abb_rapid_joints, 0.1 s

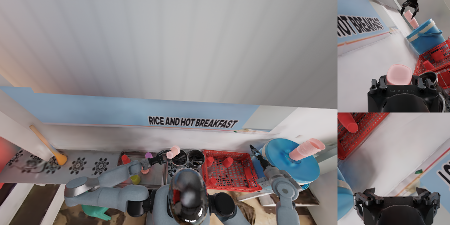R joints -154 48 151 130 -15 36 -43, 311 -512 507, 88 -12 -47, 40 71 57, 101. L joints 38 -1 39 -132 -20 -28 -5, 334 40 319, 40 -92 -3, -75 -31 -58, 59. Camera -77 78 1312, 65 0 -76, 3 -100 3
T_ROB_R: MoveAbsJ [-153.6,47.8,150.8,130.3,-15.4,36.0,-42.8], vmax, fine, tool0;
T_ROB_R: g_MoveTo 100.6;
T_ROB_L: MoveAbsJ [37.7,-0.9,39.5,-131.6,-20.4,-27.6,-4.8], vmax, fine, tool0;
T_ROB_L: g_MoveTo 58.6;

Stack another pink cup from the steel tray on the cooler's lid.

T_ROB_R: MoveAbsJ [-152.0,46.4,149.0,130.4,-11.3,36.2,-45.6], vmax, fine, tool0;
T_ROB_R: g_MoveTo 101.7;
T_ROB_L: MoveAbsJ [37.6,-5.9,39.3,-131.9,-16.3,-24.7,-6.9], vmax, fine, tool0;
T_ROB_L: g_MoveTo 17.3;
